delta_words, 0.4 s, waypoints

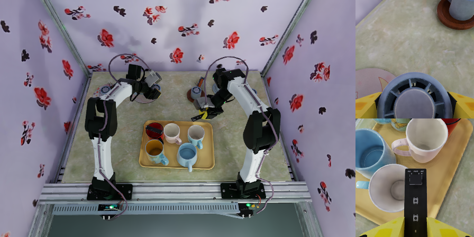R 122 776 477, -54 81 -22, -41 -2 91, 20. L -116 853 692, 57 69 44, 58 5 -82, 59. Camera 960, 1 86 51, 100 -1 0

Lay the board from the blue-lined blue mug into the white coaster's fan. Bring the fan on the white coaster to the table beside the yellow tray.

R right 29 down 13 away 52 tipnear 2 cw 6 close 20 L right 24 up 20 near 44 tipaway 4 cw 10 tipright 1 close 40
